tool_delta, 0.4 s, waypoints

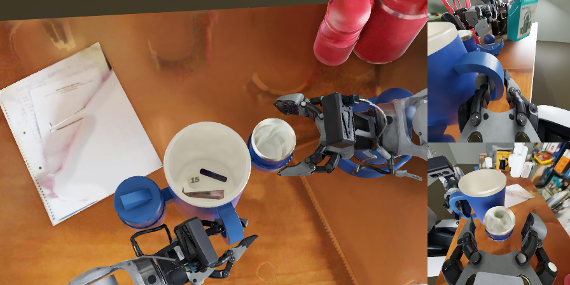R 96 773 264, -98 21 -2, -3 -4 100, 104. L 51 834 131, 88 9 47, 46 10 -88, 15. Camera 977, 0 95 32, 100 0 0

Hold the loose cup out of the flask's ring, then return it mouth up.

R500499518501500500499 L500500500500500500485
